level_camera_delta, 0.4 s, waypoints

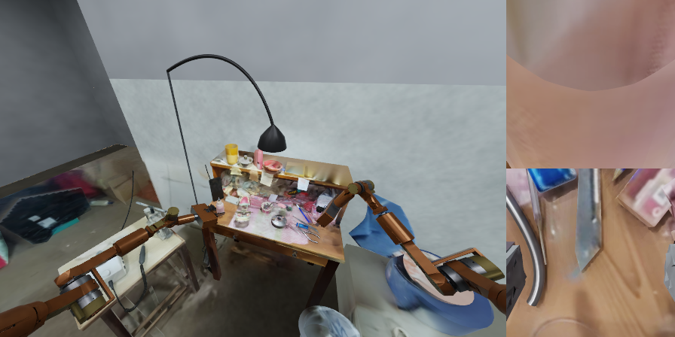R 346 674 577, -20 95 24, 67 -4 74, 47. L -197 724 695, 72 35 60, 65 -1 -76, 44. Base. Camera 875, 0 52 85, 100 0 0

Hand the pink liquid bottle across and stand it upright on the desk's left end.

R500500499500500500499 L502506498500498500489 B500500500
